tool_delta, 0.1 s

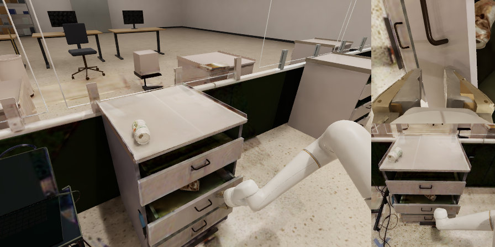R 183 878 709, -42 76 50, -26 -62 74, 32. Camera 1244, 0 50 86, 100 0 0

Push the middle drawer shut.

R500513512500500500501
